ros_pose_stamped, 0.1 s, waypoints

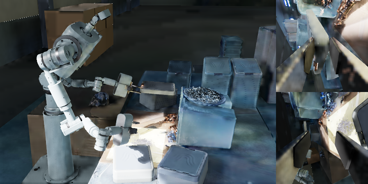R 407 -344 189, 37 86 -35, -15 -31 -94, 47. L 377 185 217, 86 37 -35, -33 -13 -93, 28. Camera 570 -1774 921, -10 93 -34, 99 10 0
right_pose: {position: {x: 0.4068, y: -0.3441, z: 0.1889}, orientation: {x: -0.803, y: 0.171, z: -0.111, w: 0.560}}
right_gripper: {position: 0.0475}
left_pose: {position: {x: 0.3770, y: 0.1855, z: 0.2170}, orientation: {x: -0.685, y: 0.456, z: -0.310, w: 0.476}}
left_gripper: {position: 0.0281}

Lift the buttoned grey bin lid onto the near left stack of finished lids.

right_pose: {position: {x: 0.4064, y: -0.3437, z: 0.1889}, orientation: {x: -0.802, y: 0.170, z: -0.110, w: 0.562}}
right_gripper: {position: 0.0476}
left_pose: {position: {x: 0.3997, y: 0.2319, z: 0.2209}, orientation: {x: -0.720, y: 0.399, z: -0.269, w: 0.500}}
left_gripper: {position: 0.0057}
